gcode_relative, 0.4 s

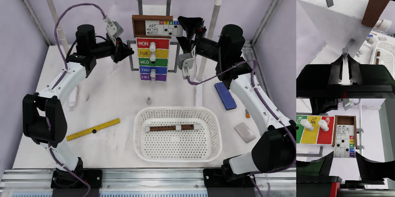R 412 -100 414, 50 86 -1, -2 2 100, 76. L 456 84 275, 47 -86 -20, -88 -48 0, 13. Camera -175 0 944, 51 2 -86, 0 -100 -2

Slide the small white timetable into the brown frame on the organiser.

T1 G91 G1 X0.3 Y0.1 Z-0.8 A0.1 B0.6 C0.3 S89.1
T2 G91 G1 X0.5 Y0.1 Z-0.1 A0.1 B-0.1 C0.1 S0.0
